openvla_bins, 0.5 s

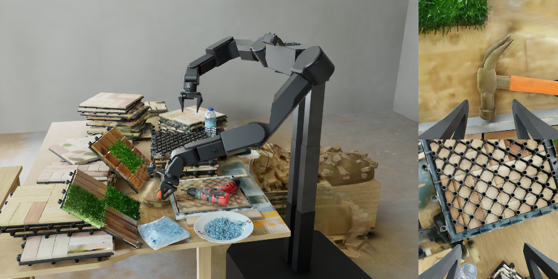R -99 -149 2245, -6 100 -8, -99 -4 13, 72. L -185 224 1795, -37 88 29, -10 -35 93, 49. Camera 878, 0 -94 -34

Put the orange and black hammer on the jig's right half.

128 128 128 128 128 128 185 127 145 134 128 128 128 126
